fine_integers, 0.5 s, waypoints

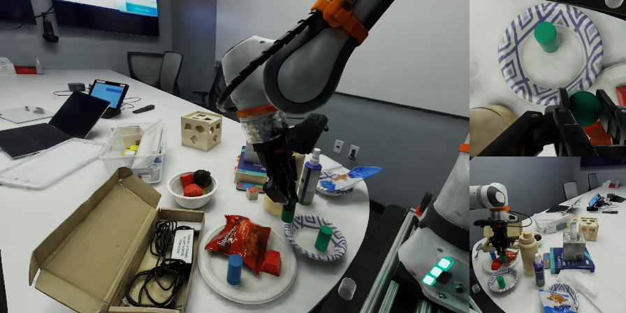R 277 146 134, -35 -25 -90, -28 95 -15, 30. Camera 81 547 444, 62 -65 -44, -69 -72 8
27650,14585,13384,3498,-27087,2903,2983

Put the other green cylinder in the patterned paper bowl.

23702,11024,9840,4816,-27176,3260,57
